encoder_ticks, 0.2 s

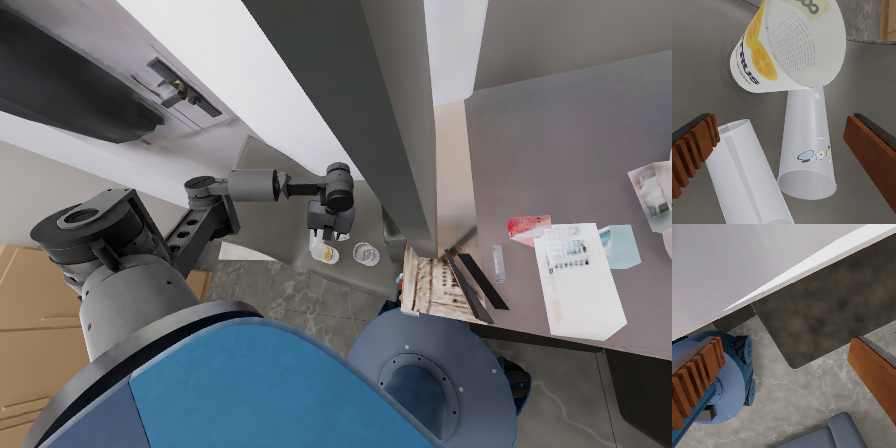R joints 57 14 -109 -84 -98 -147, 489 -487 453, 12 0 -99, 0 -100 0, 68. L joints 1 45 -90 -70 96 98, 306 454 130, -49 31 -82, -38 77 52, 67. Base. Head 42 79. Camera 321 38 790, 4 52 -85, 52 -74 -43
2698,2205,807,1088,928,378,68,2059,2563,1022,1249,3137,3160,67,0,0,2048,2526,2942

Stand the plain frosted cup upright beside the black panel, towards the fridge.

2698,2205,807,1088,928,378,68,2040,2553,1148,1124,3067,3269,68,0,0,2048,2525,2943
